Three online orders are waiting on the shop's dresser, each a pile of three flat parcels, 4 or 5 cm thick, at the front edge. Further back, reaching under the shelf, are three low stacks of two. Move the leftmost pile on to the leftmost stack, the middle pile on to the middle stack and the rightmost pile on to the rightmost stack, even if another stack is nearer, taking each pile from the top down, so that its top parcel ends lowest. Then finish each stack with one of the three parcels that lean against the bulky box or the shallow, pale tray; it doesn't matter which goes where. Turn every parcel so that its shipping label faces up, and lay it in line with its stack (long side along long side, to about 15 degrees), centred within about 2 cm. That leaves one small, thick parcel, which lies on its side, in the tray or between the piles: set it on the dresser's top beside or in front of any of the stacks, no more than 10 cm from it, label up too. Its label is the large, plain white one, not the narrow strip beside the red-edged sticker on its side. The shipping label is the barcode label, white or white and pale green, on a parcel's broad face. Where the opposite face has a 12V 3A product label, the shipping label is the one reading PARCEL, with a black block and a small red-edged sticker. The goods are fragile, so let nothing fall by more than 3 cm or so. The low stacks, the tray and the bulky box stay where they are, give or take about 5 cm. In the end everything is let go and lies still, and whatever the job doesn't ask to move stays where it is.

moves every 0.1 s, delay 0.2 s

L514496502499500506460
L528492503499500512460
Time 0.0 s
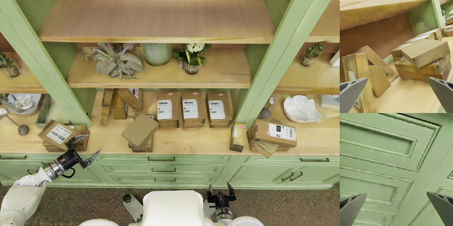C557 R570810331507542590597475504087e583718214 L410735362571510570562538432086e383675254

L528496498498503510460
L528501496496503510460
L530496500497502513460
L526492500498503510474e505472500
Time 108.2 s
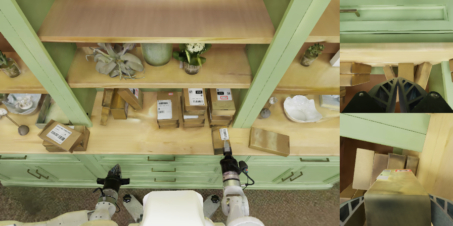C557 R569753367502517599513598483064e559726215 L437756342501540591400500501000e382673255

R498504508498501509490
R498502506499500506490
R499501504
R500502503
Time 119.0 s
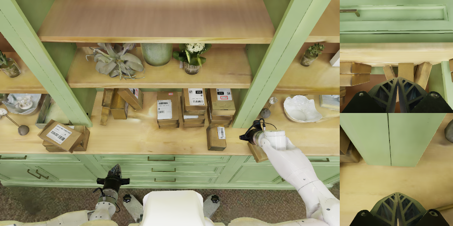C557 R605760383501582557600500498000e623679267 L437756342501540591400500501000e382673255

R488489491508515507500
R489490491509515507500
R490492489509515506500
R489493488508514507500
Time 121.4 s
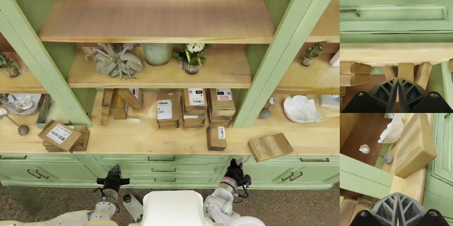C557 R591759348559522578519590461000e583721222 L437756342501540591400500501000e382673255

R507510489507508503500e453507487
R507509492506507503500e461505493
R509507493510507503500
R507509493509507503500
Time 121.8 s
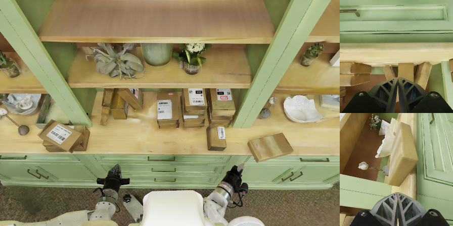C557 R593761345566515574511595471000e565725216 L437756342501540591400500501000e382673255

R505505496505504501500e467502500
R504504498504503501500e463501500
R507506495505505502500
R507507495505505502500
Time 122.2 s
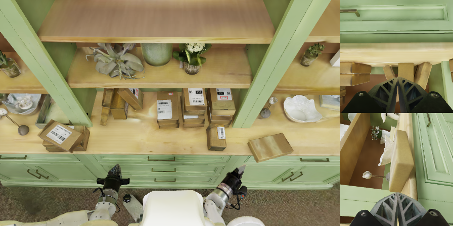C557 R595763343570510571506598481000e554727217 L437756342501540591400500501000e382673255

R505505498506504501500e471501509
R504505498506504501500e470501509
R504505496503503501500
R503502499
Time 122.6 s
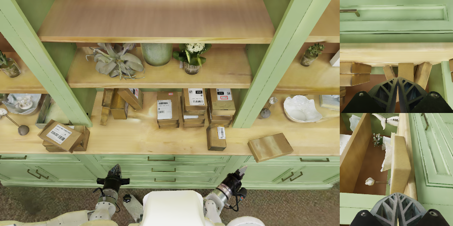C557 R597765342574505567503599489000e545727218 L437756342501540591400500501000e382673255

hold
hold
hold
R510502503501499501540
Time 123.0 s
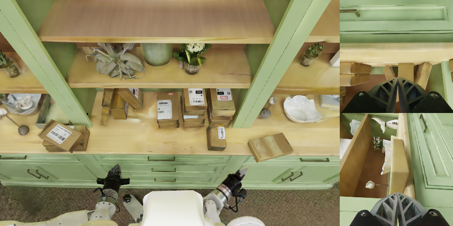C557 R598765342574505567503599489000e543727219 L437756342501540591400500501000e382673255

R519504506503498501540
R526503507504497501540
R526504507504497501534
R527502509505499500521
R525502511504501500509
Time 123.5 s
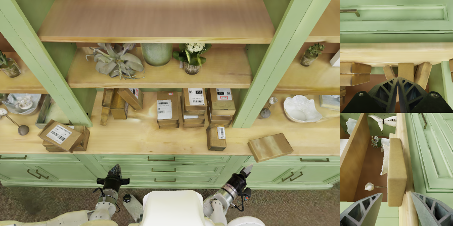C557 R606767345571503570501600495055e546729221 L437756342501540591400500501000e382673255

R518500510503501501500
R513499509
R512500509
R511500509501501500500
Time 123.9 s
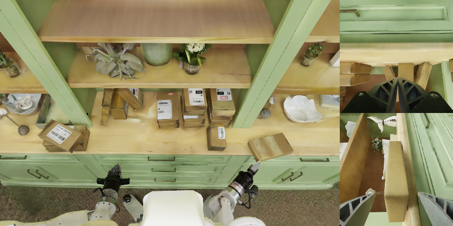C557 R613768348572501570500600499063e549731225 L437756342501540591400500501000e382673255

R507500506
R504500505
R505500505
R505500505
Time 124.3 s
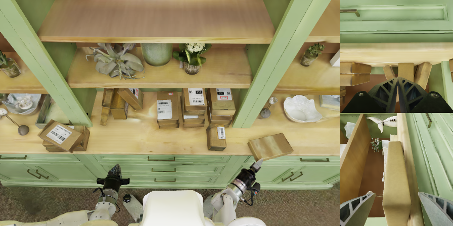C557 R617768351572500569499600500063e551732228 L437756342501540591400500501000e382673255

R505500505
R505500504
R505500505
R504500503
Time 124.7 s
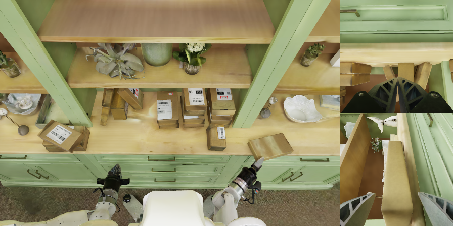C557 R618768353572500569500600500063e552733230 L437756342501540591400500501000e382673255

R502500502
hold
hold
hold
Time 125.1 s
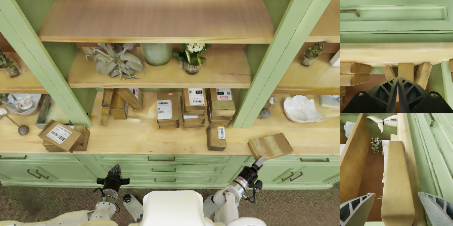C557 R619768354572500569500600500063e553733230 L437756342501540591400500501000e382673255

hold
R500501500500500500460
R500500500500500500460
R500500500500500500460
R500500500500500500463
R500500500500500500463
